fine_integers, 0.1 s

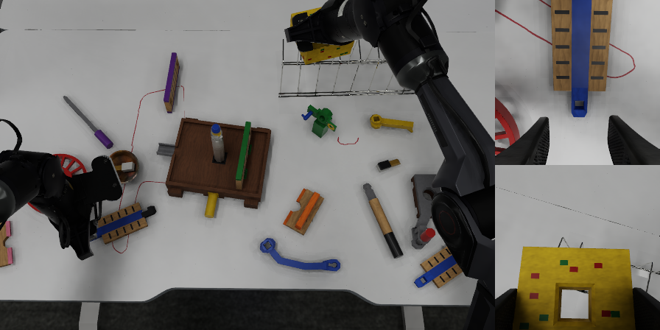R 519 -119 245, 57 19 -80, 30 -95 -1, 81. L 236 282 64, 0 0 -100, -90 -44 1, 42. Camera -7 -10 853, 42 1 -91, 2 -100 -1
51917,-11946,24485,-28494,-4370,-9400,8069,23609,28194,6368,26608,-16600,-27,4212

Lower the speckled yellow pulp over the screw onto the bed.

50414,-7665,25174,-27300,-7381,-9239,4036,23596,28172,6350,26618,-16584,-17,4172
